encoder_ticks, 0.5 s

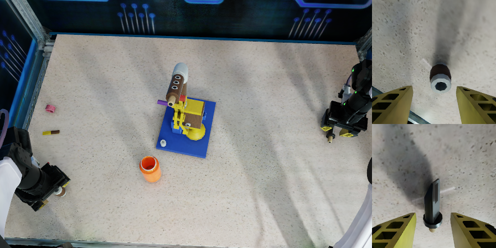R joints -13 130 105 -70 1 6, 405 -407 31, -9 1 -100, -33 -94 2, 39. L joints 25 79 45 -57 1 -26, 184 389 51, -3 -1 -100, 77 -63 -2, 50. Camera 34 34 826, 43 1 -90, 4 -100 1
1895,3524,3240,1256,2060,2119,39,2330,2950,2561,1400,2055,1752,50

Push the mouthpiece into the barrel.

1897,3539,3234,1287,2058,2115,39,2322,2954,2550,1433,2056,1742,50
